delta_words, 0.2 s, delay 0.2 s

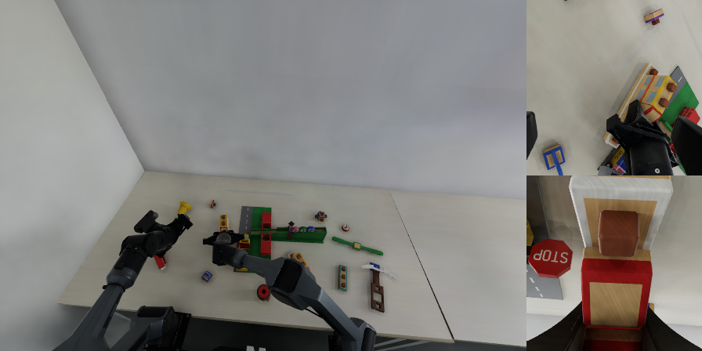R -139 844 448, -11 72 68, -99 0 -16, 31. L -275 692 366, 11 84 53, 66 -46 59, 99. Camera 906, 2 72 69, 100 -3 0

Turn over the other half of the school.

R down 6 near 1 tipaway 0 close 31 L right 0 tipaway 0 open 1
